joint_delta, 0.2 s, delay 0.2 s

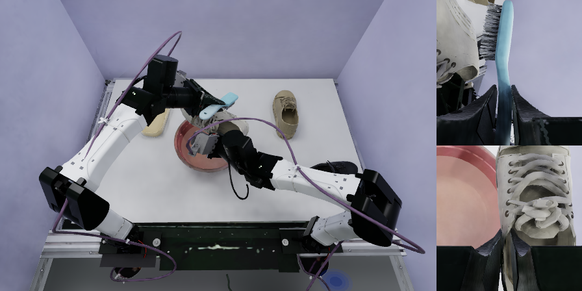R joints 55 84 53 10 19 -44, 312 11 195, 76 55 -34, 58 -36 73, 7. L joints -26 91 92 -35 30 -80, 335 7 322, 42 -77 -49, 36 -35 86, 16. Camera -111 12 849, 50 0 -86, 0 -100 0

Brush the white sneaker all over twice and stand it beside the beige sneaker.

R501499499500501474493 L522506455495536565484
